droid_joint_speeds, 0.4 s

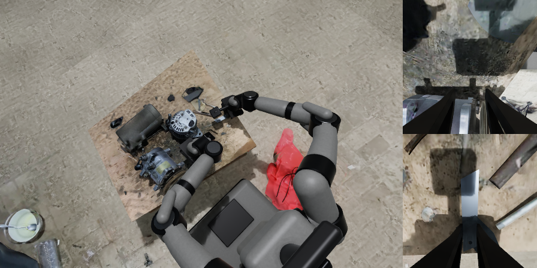R joints -37 58 -50 -88 0 27 -56, 461 -312 14, 5 16 -99, 96 -28 1, 16. L joints -56 2 -81 -86 -26 79 -80, 412 -32 72, 0 21 -98, -100 0 0, 37. Camera 196 99 1160, 23 -21 -95, -68 -73 0

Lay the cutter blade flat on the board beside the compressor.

[-0.03, 0.07, -0.02, -0.09, 0.04, 0.04, 0.00, 0.88, 0.00, 0.00, 0.00, 0.00, 0.00, 0.00, 0.00, 0.58]
